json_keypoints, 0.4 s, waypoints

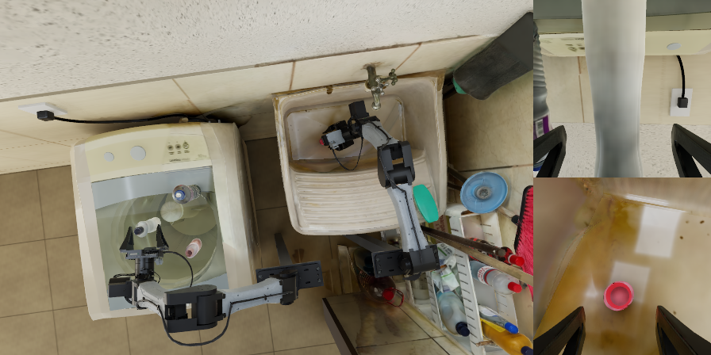R 458 -57 -118, -4 60 -80, 95 26 15, 59. L 217 621 205, 98 -7 -20, 7 100 0, 87. Camera 287 228 1379, 4 -1 -100, -14 -99 0
{"right": {"points": [462.8, -129.2, -22.5, 420.5, -67.0, -124.0, 495.6, -46.7, -112.3]}, "left": {"points": [100.0, 629.4, 229.2, 221.2, 674.3, 205.5, 213.4, 567.6, 205.3]}}

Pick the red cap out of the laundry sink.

{"right": {"points": [461.4, -113.9, -48.9, 418.4, -52.1, -150.4, 494.3, -31.7, -139.1]}, "left": {"points": [42.8, 629.4, 247.6, 163.2, 676.0, 223.0, 157.1, 568.8, 224.3]}}
